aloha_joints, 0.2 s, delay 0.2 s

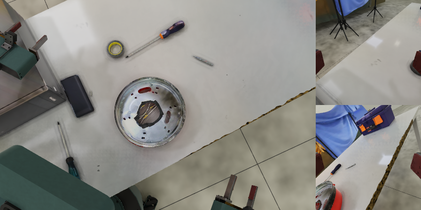R joints 83 -105 83 118 -74 10 -92, 300 -352 186, 98 13 -12, 5 -85 -52, 86. L joints -89 -89 118 -156 35 56 -16, 389 425 199, 93 2 -38, 2 -100 1, 86. Camera 277 -83 986, 13 7 -99, 49 -87 0
[-1.558, -1.556, 2.063, -2.720, 0.606, 0.982, -0.273, 1.00, 1.455, -1.826, 1.455, 2.061, -1.293, 0.172, -1.601, 1.00]

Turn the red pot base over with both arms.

[-1.558, -1.556, 2.063, -2.720, 0.606, 0.982, -0.273, 1.00, 1.407, -1.874, 1.493, 2.027, -1.440, 0.363, -1.421, 1.00]
